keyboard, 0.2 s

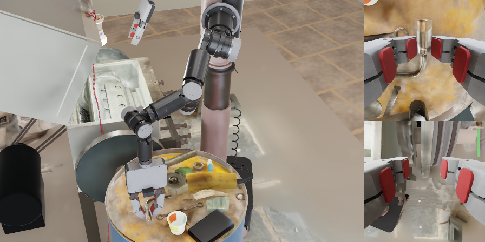R -287 1244 2388, -41 91 -11, -25 0 97, 66. L -132 1358 1169, -1 100 0, -97 -1 -24, 24. Base. Head 24 60. Camera 1378, 0 61 79, 100 0 0

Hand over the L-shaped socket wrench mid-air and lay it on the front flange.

R> x1 L> a2 e2 z12
